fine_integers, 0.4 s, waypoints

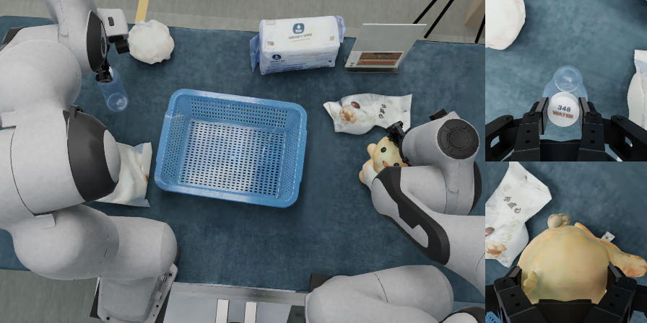R 357 -305 161, 23 3 -97, -70 -69 -19, 73. L 418 416 176, -1 1 -100, -89 -45 1, 30. Camera -67 -15 1288, 28 5 -96, 20 -98 0
35652,-30508,16069,-27688,11790,-3092,7253,41778,41612,17623,-26731,16494,202,3043

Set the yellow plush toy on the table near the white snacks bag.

35496,-29663,13987,-27588,11487,-3181,3414,41528,41284,17624,-26702,16566,48,10
